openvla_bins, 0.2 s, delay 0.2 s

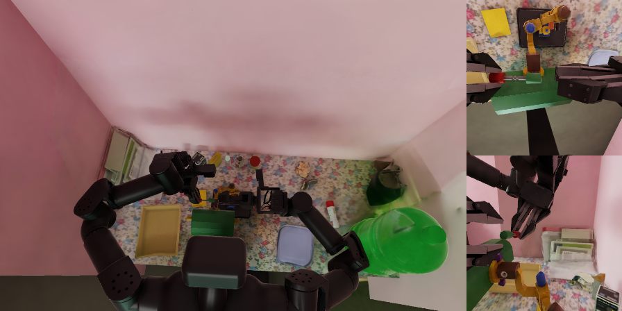R -40 180 1097, -98 3 22, 21 38 90, 31. L -152 178 1118, 25 76 60, -14 64 -76, 16. Camera 1399, 1 -40 -92

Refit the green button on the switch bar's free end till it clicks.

121 128 130 128 129 127 76 128 128 128 128 128 128 0
